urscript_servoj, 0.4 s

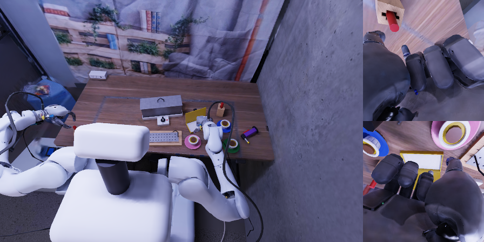R joints -78 -39 7 -139 -49 -17 54, 445 -239 124, 3 14 -99, -97 25 0, 41, tips -53 -138 241, -48 -187 240, -19 -135 144, 4 -133 147, 21 -137 140. L joints 90 65 -42 -77 27 -58 -23, 378 535 169, 4 9 -100, 100 -8 3, 39, tips -83 142 217, -83 191 217, -35 142 114, -14 142 109, 7 145 107. Camera -238 -211 1100, 60 6 -80, 10 -100 0
servoj([-1.3637, -0.6830, 0.1299, -2.4240, -0.8467, -0.2933, 0.9446]) # right
rq_move(145) # right
set_thumb([-0.053, -0.138, 0.241]) # right
set_index([-0.048, -0.187, 0.240]) # right
set_middle([-0.019, -0.135, 0.144]) # right
set_ring([0.004, -0.133, 0.147]) # right
set_little([0.021, -0.137, 0.140]) # right
servoj([1.5784, 1.1259, -0.7358, -1.3357, 0.4776, -1.0152, -0.4004]) # left
rq_move(149) # left
set_thumb([-0.083, 0.142, 0.217]) # left
set_index([-0.083, 0.191, 0.217]) # left
set_middle([-0.035, 0.142, 0.114]) # left
set_ring([-0.014, 0.142, 0.109]) # left
set_little([0.007, 0.145, 0.107]) # left

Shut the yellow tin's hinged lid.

servoj([-0.9029, -0.5091, -0.3924, -2.2483, -1.4884, -0.8819, 1.2483]) # right
rq_move(155) # right
set_thumb([-0.053, -0.140, 0.241]) # right
rq_move(146) # left
set_thumb([-0.083, 0.143, 0.217]) # left
set_index([-0.083, 0.190, 0.217]) # left
set_middle([-0.035, 0.142, 0.113]) # left
